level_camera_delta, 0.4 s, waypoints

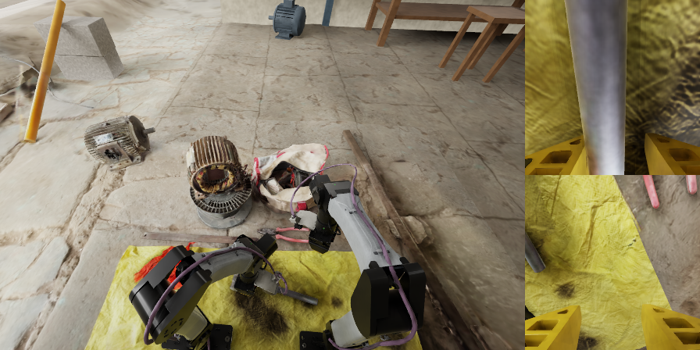R 200 675 316, 8 100 -5, 49 1 87, 41. L -32 829 234, -1 100 -2, -27 -2 -96, 33. Camera 828, 1 75 66, 100 -2 0

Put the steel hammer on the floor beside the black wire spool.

R500500500500500500499 L502507504502501500491
